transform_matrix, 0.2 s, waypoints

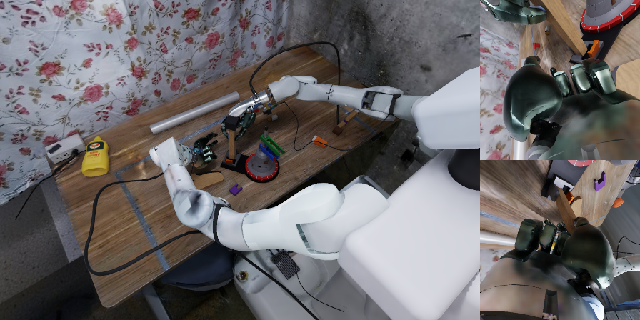R 552 72 140, -43 69 -57, -84 -54 -3, 20, tips 43 -141 242, 43 -171 241, 37 -138 147, 59 -137 142, 72 -143 123. L 624 104 89, 10 -99 -2, 7 3 -100, 34, tips -34 149 231, -32 194 230, -9 153 138, 12 156 132, 27 165 118. Camera -57 482 1002, 47 -35 -81, -59 -80 0
right matrix: 0.330 -0.838 -0.434 0.552 -0.470 -0.545 0.694 0.072 -0.818 -0.025 -0.574 0.140; gripper: 0.020; thumb: 0.043 -0.141 0.242; index: 0.043 -0.171 0.241; middle: 0.037 -0.138 0.147; ring: 0.059 -0.137 0.142; little: 0.072 -0.143 0.123
left matrix: -0.992 0.067 0.103 0.624 -0.101 0.030 -0.994 0.104 -0.069 -0.997 -0.023 0.089; gripper: 0.034; thumb: -0.034 0.149 0.231; index: -0.032 0.194 0.230; middle: -0.009 0.153 0.138; ring: 0.012 0.156 0.132; little: 0.027 0.165 0.118

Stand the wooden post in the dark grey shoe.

right matrix: 0.331 -0.835 -0.439 0.551 -0.466 -0.550 0.693 0.074 -0.820 -0.025 -0.572 0.136; gripper: 0.000
left matrix: -0.993 0.065 0.103 0.624 -0.101 0.032 -0.994 0.104 -0.068 -0.997 -0.025 0.089; gripper: 0.036; thumb: -0.034 0.150 0.231; index: -0.032 0.193 0.230
